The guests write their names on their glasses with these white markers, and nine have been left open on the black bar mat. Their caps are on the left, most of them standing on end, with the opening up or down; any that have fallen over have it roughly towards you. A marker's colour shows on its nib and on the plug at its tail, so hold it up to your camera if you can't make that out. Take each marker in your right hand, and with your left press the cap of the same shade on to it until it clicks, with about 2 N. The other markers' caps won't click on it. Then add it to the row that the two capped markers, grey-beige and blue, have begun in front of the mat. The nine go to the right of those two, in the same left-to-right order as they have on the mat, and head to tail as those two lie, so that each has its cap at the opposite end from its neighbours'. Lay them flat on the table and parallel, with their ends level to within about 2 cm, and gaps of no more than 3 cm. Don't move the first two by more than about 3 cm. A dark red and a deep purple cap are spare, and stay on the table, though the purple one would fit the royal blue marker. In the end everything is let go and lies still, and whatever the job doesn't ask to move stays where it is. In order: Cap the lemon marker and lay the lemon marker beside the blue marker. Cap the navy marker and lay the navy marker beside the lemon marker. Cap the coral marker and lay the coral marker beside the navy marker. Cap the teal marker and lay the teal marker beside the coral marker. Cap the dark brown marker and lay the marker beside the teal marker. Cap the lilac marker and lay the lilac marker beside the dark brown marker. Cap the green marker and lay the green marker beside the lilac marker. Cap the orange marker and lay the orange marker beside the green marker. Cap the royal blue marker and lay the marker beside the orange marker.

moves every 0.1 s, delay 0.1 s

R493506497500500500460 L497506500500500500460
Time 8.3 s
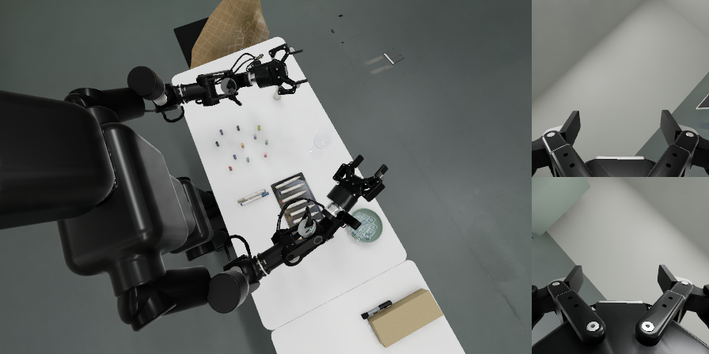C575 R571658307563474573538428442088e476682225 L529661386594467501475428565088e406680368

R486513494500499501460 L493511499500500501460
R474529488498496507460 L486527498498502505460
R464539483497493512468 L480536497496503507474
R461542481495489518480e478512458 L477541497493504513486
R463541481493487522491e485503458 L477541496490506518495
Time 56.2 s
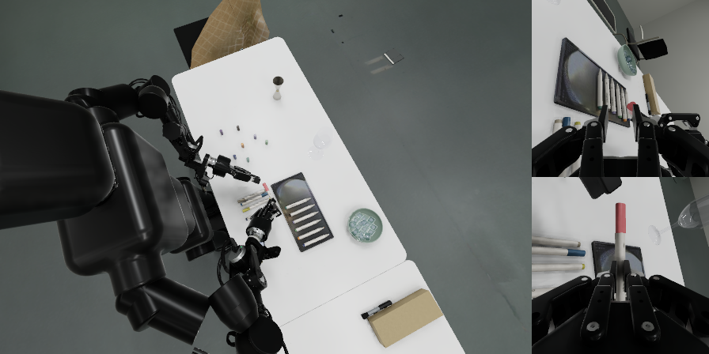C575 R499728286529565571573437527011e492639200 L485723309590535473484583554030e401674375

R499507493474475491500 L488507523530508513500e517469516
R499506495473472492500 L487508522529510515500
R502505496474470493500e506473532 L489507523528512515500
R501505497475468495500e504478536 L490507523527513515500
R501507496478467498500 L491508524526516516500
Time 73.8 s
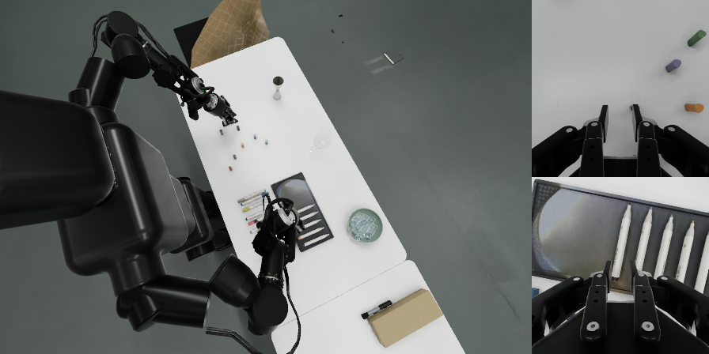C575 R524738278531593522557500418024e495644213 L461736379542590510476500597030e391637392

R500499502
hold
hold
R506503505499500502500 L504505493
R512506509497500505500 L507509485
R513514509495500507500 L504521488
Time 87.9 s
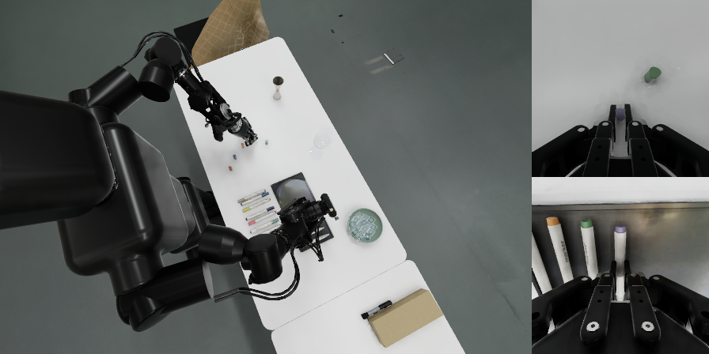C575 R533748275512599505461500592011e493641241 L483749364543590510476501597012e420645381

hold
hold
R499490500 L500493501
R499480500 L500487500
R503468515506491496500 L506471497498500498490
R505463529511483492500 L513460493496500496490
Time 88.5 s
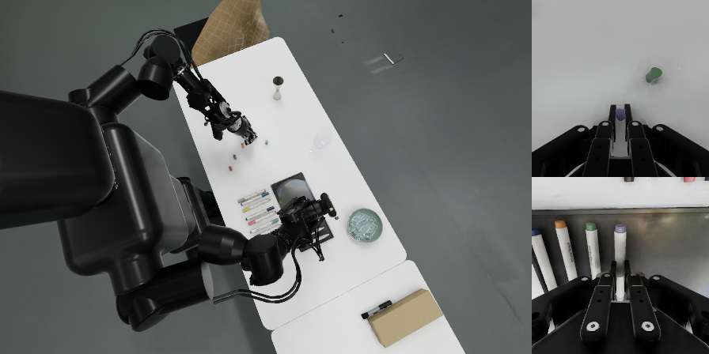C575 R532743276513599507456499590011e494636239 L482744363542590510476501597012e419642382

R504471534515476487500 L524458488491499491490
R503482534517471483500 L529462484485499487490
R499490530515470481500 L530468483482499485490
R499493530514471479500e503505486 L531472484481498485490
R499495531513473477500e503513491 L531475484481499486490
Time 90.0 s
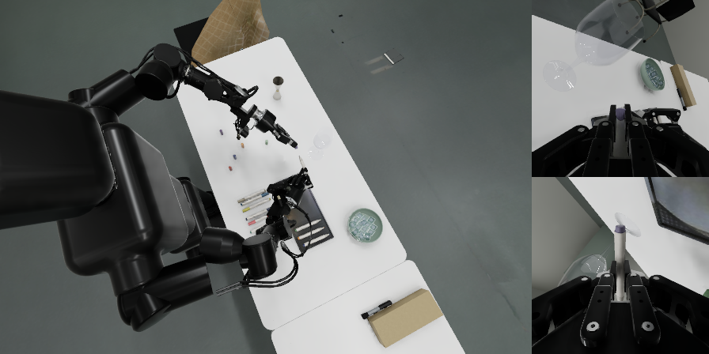C575 R532729323542535584423563512011e491652242 L523713338578547458494571570012e419652379

R500494506e502500494 L502500499
R501497502e502502493 L501498501
R503498499 L501498499
R502498499 L501498499
R501498500 L501498499
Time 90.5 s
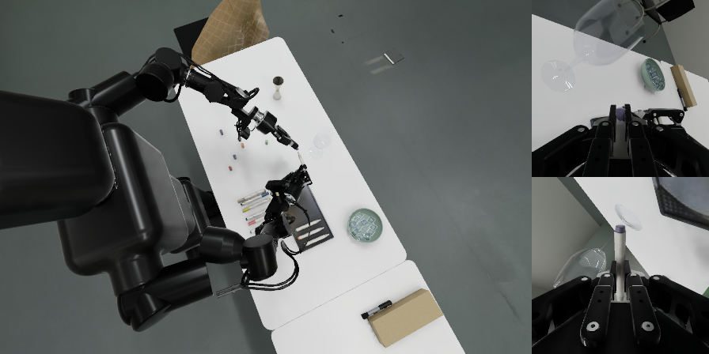C575 R531728324542535584423563513011e491652241 L523714338578547459494572570012e419655379

R501498501 L501498499
R501498501
hold
hold
hold
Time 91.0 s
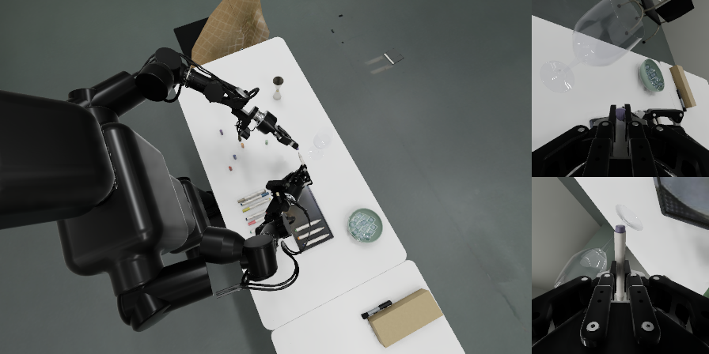C575 R532728324542534584423563513011e491652241 L524714338578547458494572569012e419655378

hold
L499501499
L499502499499501501490
L500503498
L501503499
L502504498
L503505498
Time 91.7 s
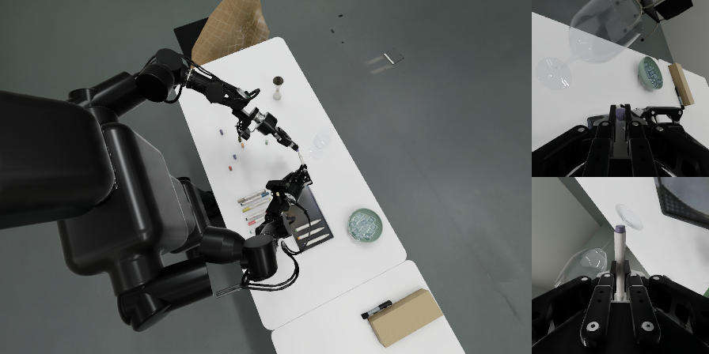C575 R532728324542534584423563513011e491652241 L524714336577547457494573569012e419656378

L502503497e499507498
L500500497e497506499
hold
L499501499
L500504499
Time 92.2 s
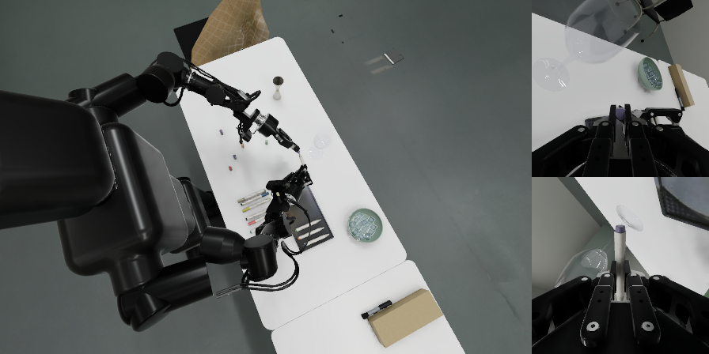C575 R532728324542534584424563513011e491652241 L525714335577547457494572569012e420657377

L501506499
L501505499
R499499502 L499504499
R499499502 L498504498
R498499501 L498504498
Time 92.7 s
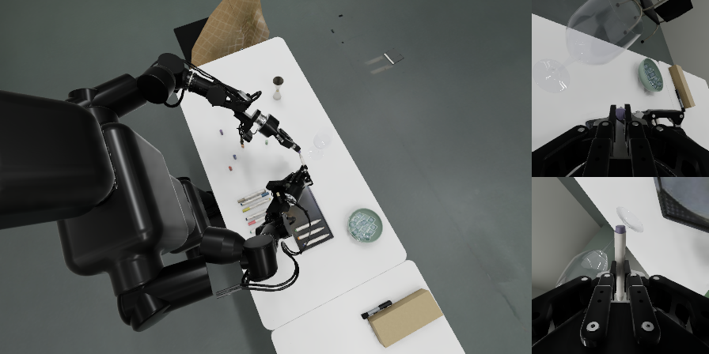C575 R532728323543535583424563513011e491652241 L525715335578546458494573569012e420658376

R498499501 L498503498
L498503498
L498503498
L498503498
L498503498
L498503498
L498503498
L498503498
L498503498
L498502500
L498501502
L496499505
L495496507
R502501499 L495496505
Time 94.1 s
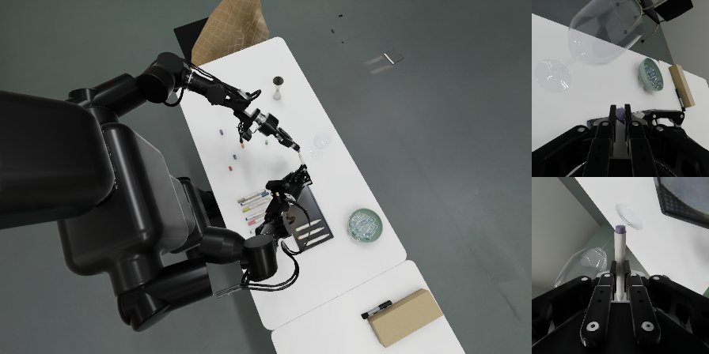C575 R531728324542534584423563513011e491651241 L525714336577547457494572569012e419657377

R503502497 L497496504
R503503497 L499498504
R502503497 L500499503
R502502497 L500500502
R501501498 L500500502
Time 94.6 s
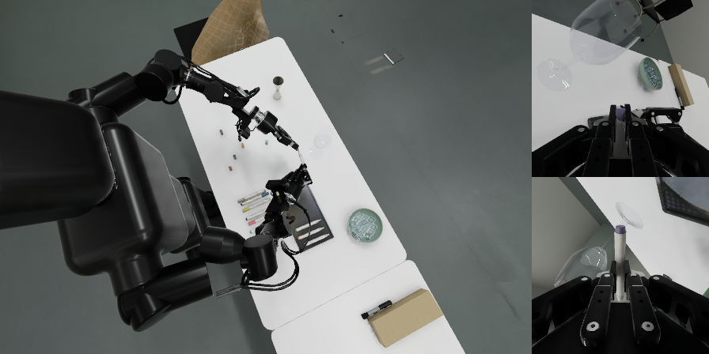C575 R531727324542534584424563513011e491652241 L524713337577547457494572569012e418656378

L500500502
L500500502
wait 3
L500501502
L500502503499501500490
L500503503
L500504502498501500490
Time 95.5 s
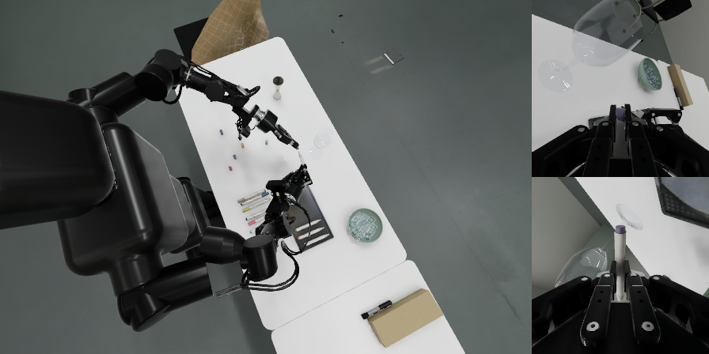C575 R532728324542534584424563513011e491651241 L524713339577546457494573568012e418656378

L499504499
L499504501
L499503499
L499503498
L499502498
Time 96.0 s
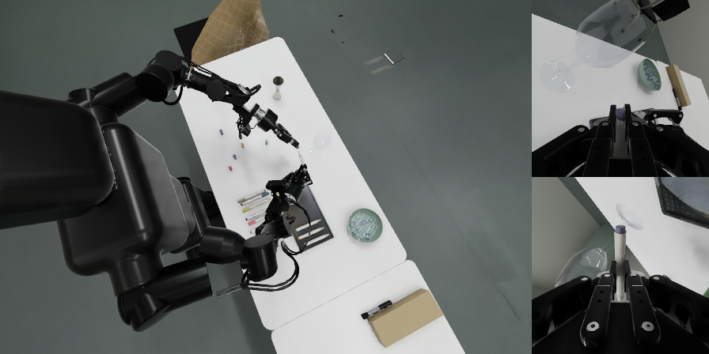C575 R532728324542534584423563513011e491651241 L524714339577546455495574567012e419657378

L499502499
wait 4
L501502498
L502503496
L502504495
L503504496
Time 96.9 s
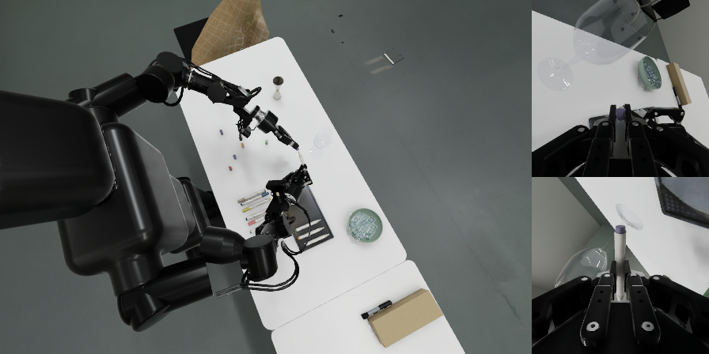C575 R532728324542534584424563513011e491651241 L524715338577546455495574567012e419658377

L502501497
L501498497
L501498497
L501498498
L502500498
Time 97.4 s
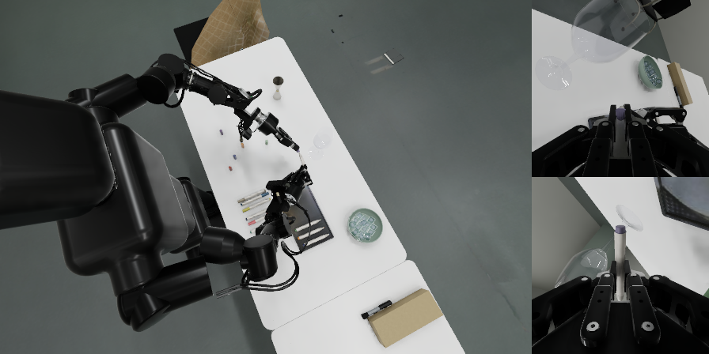C575 R532728324542534584424563513011e491651241 L525716337577546455495574567012e420658376

L503502497
L502502497
R498499502 L500501498
hold
hold
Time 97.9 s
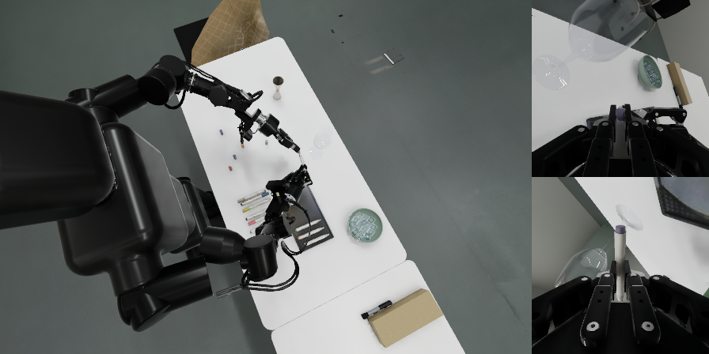C575 R532728324542534584423563513011e491652241 L525717336577546455495574567012e421659375

L503503498
L505506496
L506508493
L506508492
L504505495
L502502498
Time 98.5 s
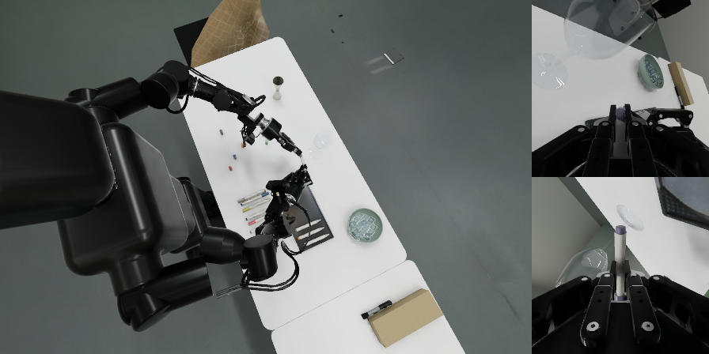C575 R532728324543534584424563513011e491651241 L527720333577546455495574567012e423661372

L500500500
L499499501
hold
hold
hold
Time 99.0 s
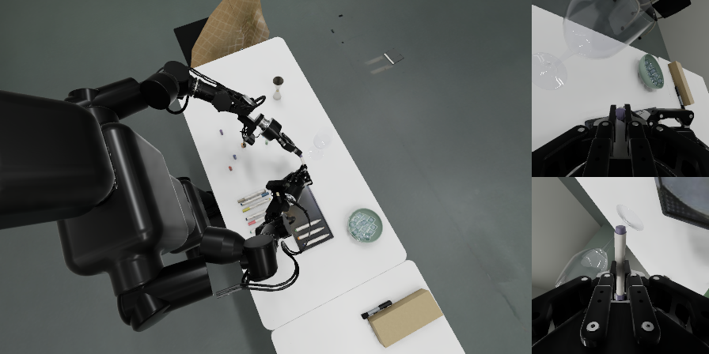C575 R532728324543534584424563513011e491652241 L527720333577546455495574567012e423661372

hold
L500499501500500500520
L500499501500500500520
L492496505500500500516
R502500499e502506488 L484493510
R498501491e504506481 L471502522508499504500
R497504479 L461510529516498508500
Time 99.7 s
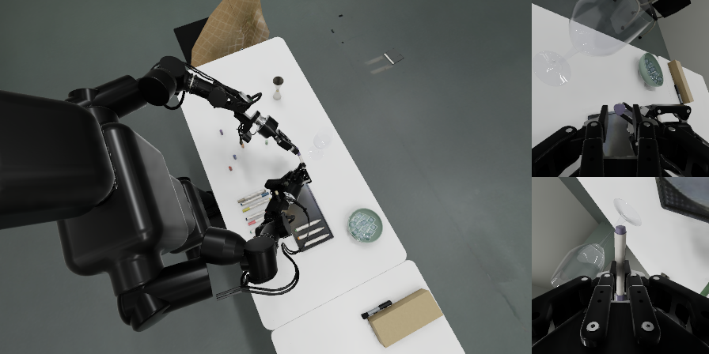C575 R531727324542534584424563513011e492651237 L521719338576550458493571570030e419657377

R486507467498503507500 L459515528523498512500
R480507458496506514500 L463516524527499515500
R481505457494510520500e509479458 L466516522528500516500
R483502461493512524500e506478458 L467516523528501517500e509487498
R484500464493515526500 L467517523525502517500e513490495
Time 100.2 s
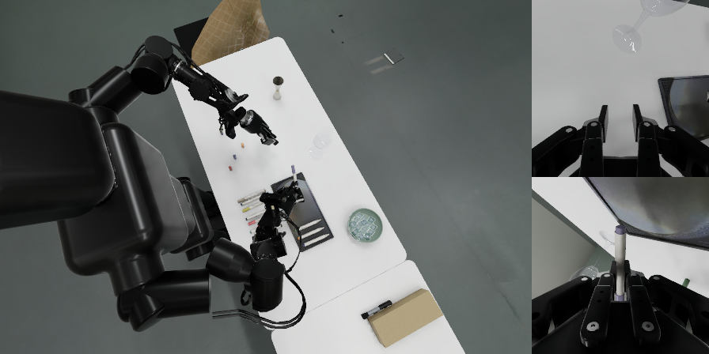C575 R521733304540553574410540520011e495645224 L500729353557582493476525594030e415648383

R485499466492517524500 L468518521522502517500
R483498469493517523500 L474515517514502511500
R483499469493518522500 L482510511506502504500
R484499469491520520500 L489506508e502488501
R484499469491521519500 L495503503e507485498
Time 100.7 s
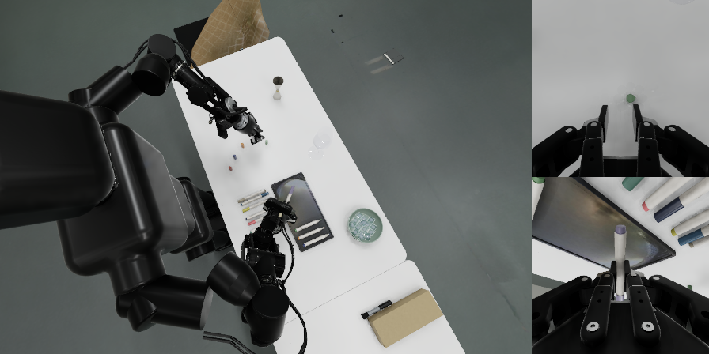C575 R512736284533581548414505551011e495635213 L488737361542590510475501597030e418645382

R484499470491521518500 L501498501
R485500469490522516500 L501499499
R485500470490523514500
R484502470489523513500 Le507490497
R484508468491519509500e500494504 Le508488496
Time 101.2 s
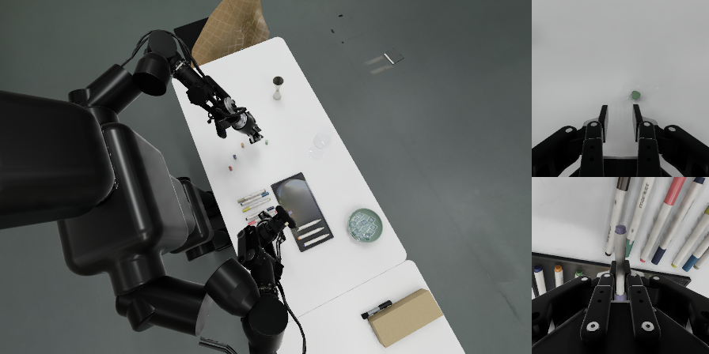C575 R503738266521596520442496581011e495632210 L488736361543590510476500597030e419642382

R483513467493514506500e500495503 L502498501
R488517477496506503500
R494519489
R496517497
R498514501e503501516 Le506490496
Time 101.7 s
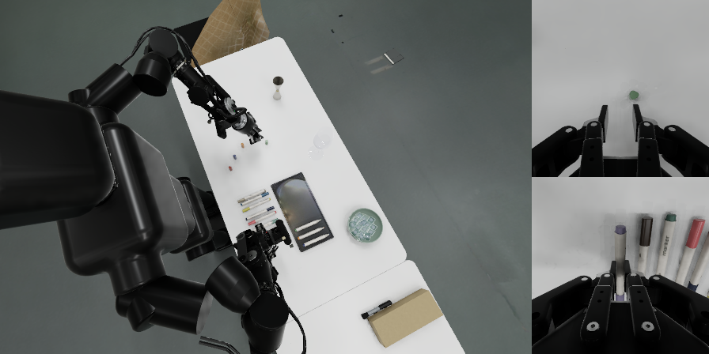C575 R496747252516599506458501591011e495633212 L488736361543590510476500597030e421639381

R501509506501499500514e503496520 Le506490496
R503503507501498499514 L501499502
R502500508502498499510
R501500505e500498503
R500499505e500498503
